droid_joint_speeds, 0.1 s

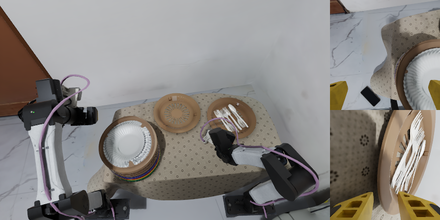R joints 28 87 26 7 39 -48, 310 -263 35, 70 -34 -63, 56 -28 78, 30. L joints 14 77 99 -82 5 11, 278 362 317, 50 2 -87, 2 -100 -1, 94. Camera -118 43 943, 55 0 -83, -3 -100 -1

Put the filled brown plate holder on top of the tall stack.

[-0.10, 0.09, 0.03, 0.13, -0.06, -0.11, 0.68, 0.00, 0.00, 0.00, 0.00, 0.00, 0.00, 0.00]
